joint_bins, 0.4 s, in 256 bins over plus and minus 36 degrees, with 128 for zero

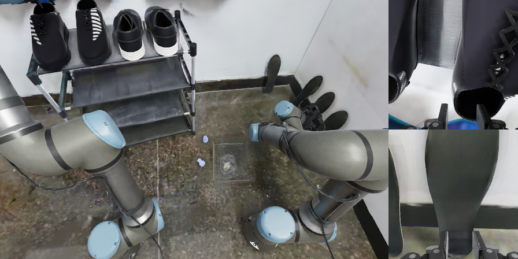R joints -94 -101 -127 -36 40 81, 432 -675 139, 0 -79 -61, -100 -2 4, 32. L joints -65 -111 -22 -101 83 182, 659 427 704, 56 15 -81, -34 94 -6, 35. Camera -111 -9 1007, 57 -4 -82, -8 -100 -1

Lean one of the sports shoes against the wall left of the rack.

128 128 128 128 128 128 91 127 126 130 126 129 127 102
